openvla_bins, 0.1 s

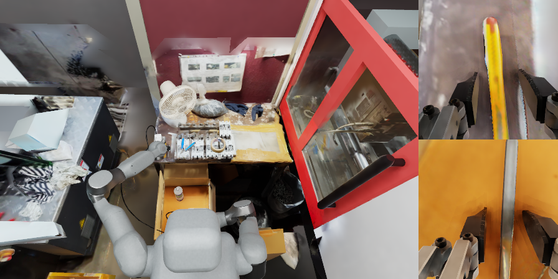R -214 574 1430, -17 36 92, 84 -44 33, 38. L -303 66 1495, -7 7 100, 99 -8 7, 39. Camera 1283, 3 -56 -83

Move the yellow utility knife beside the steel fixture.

128 128 128 128 128 128 83 128 128 128 128 128 128 85
